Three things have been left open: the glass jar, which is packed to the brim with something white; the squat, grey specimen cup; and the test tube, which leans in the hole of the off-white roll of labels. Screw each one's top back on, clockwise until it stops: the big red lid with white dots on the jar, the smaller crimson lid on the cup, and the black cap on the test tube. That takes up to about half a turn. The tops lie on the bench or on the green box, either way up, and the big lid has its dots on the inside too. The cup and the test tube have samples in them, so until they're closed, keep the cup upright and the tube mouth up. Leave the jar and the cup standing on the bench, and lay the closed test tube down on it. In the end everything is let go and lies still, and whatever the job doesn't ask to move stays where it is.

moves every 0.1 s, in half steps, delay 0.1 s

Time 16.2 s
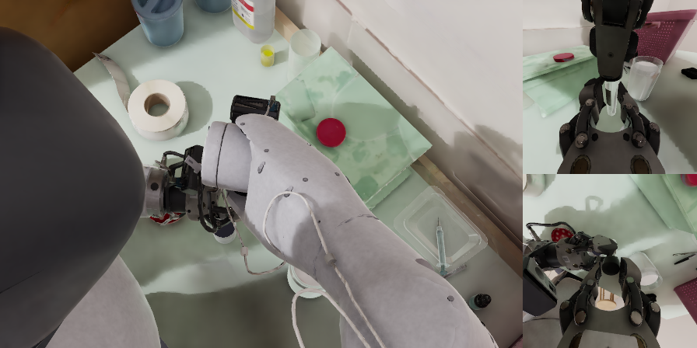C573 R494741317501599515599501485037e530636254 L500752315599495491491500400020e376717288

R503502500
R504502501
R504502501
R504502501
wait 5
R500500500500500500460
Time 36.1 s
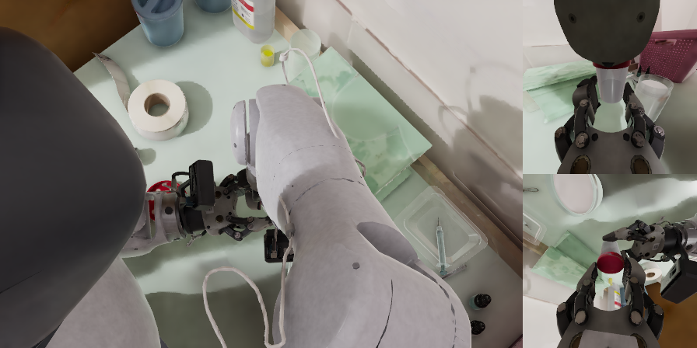C573 R503734315501600499400501496046e517619257 L506747315598483510510499401042e377718292

R500510500500524500490
R501508498500542500490
R501506498500568500490e529524491 L502494501
R500506500500590500490e540534487 L502494501
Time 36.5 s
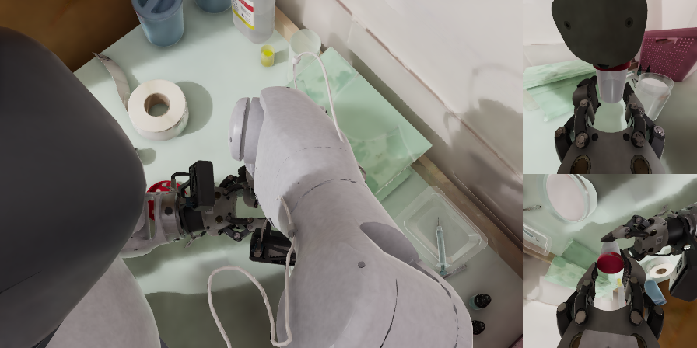C573 R504735315501600498402501520046e518621257 L506748314598483510510499401042e377718292

R498506499500598503490 L502496501
R498506499500600503490 L502496501
R498506499500600503490e527530490
R497506498500598503490e488488506
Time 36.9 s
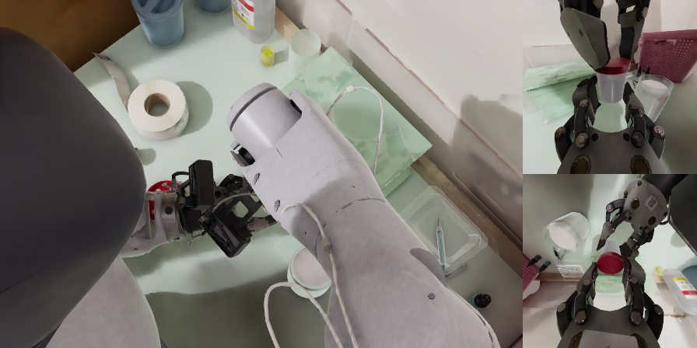C573 R504735314500600498440501580046e526628254 L506747315598482510510499401041e377718292

R498504496500586500490
R498504496500578497490e458460519
R499504494500550497490e461466519
R499504494497520498490
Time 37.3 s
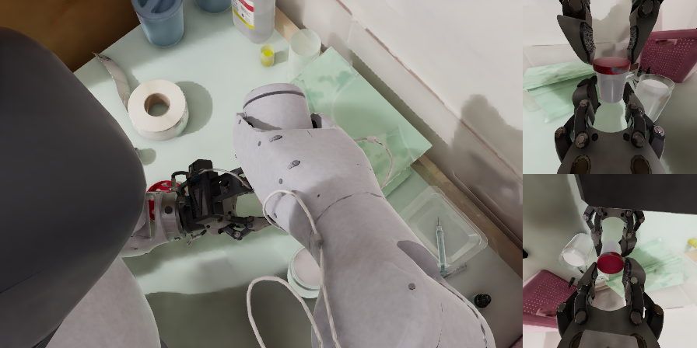C573 R503735314498600500486500599046e523625255 L506747315598483511511499401041e377718292

R498504496
R497504498
R497504498
R497504498
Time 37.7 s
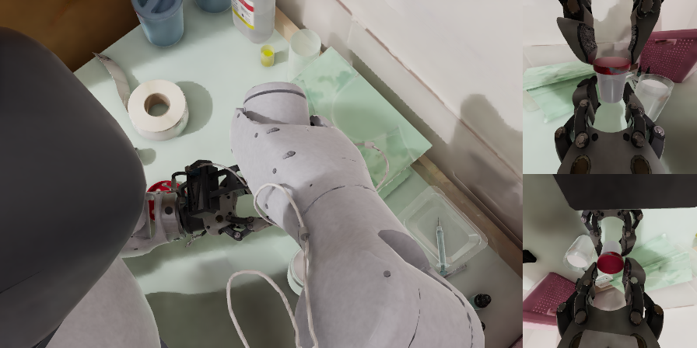C573 R503735314499600499491501600046e520623257 L506747315598483510510499401041e377718292

R497504498
R497504498
R497504498
R497504498
R497504498
R497504498
R497504498
R497504498
R497504498
R498502499500516500509
R498502499500530500500
R498500499500558500500
R500498500500584500500
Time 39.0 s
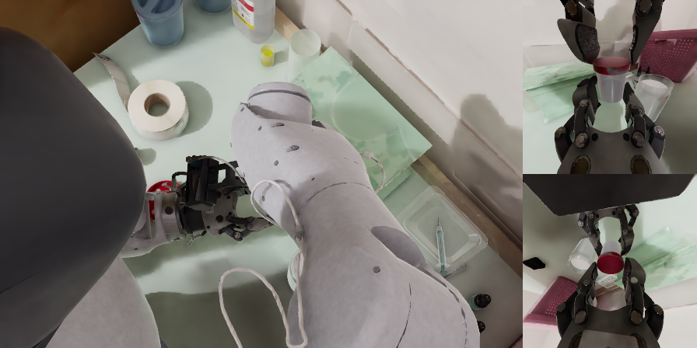C573 R503735314498600499511501599046e519622257 L506747315598483510510499401041e377718292

R500498500500594497500
R500500500500598497500e512508497
R498500499500598500500e530522490
R496502499500600503500 L498504499
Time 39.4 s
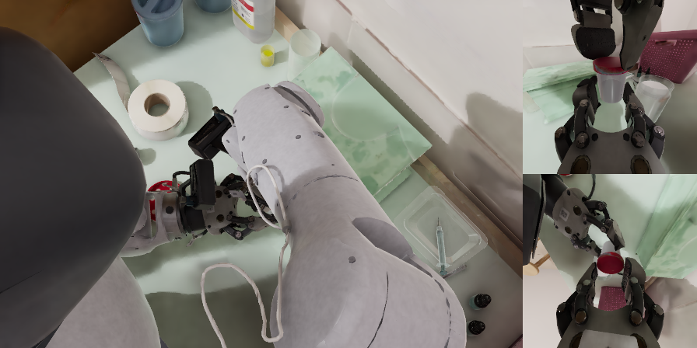C573 R502735314500600500573500568047e517620258 L507747315598482510510499401041e377718292

R496502499500598503500 L497504500
R497502498499594502500 L497504500
R498502496499568502500e531528488 L498504503
R497502498499544502500e531528488 L498504503
